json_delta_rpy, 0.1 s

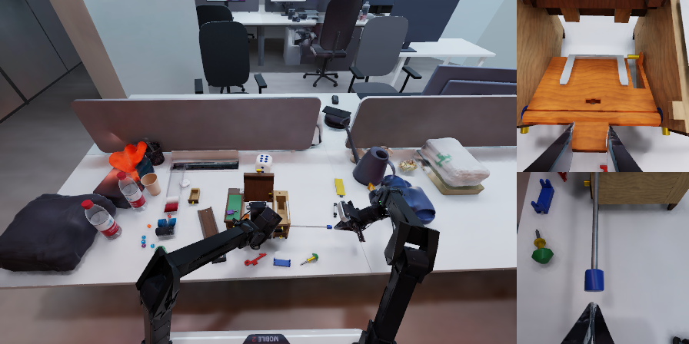R 385 -297 91, 3 71 -70, 100 -5 0, 0. L 377 17 109, 62 -2 -79, -3 -100 0, 30. Camera -57 29 865, 69 -2 -72, -2 -100 1

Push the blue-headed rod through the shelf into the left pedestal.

{"left": {"position": {"x": -0.5, "y": 0.0, "z": -0.3}, "grip": 0.17}}
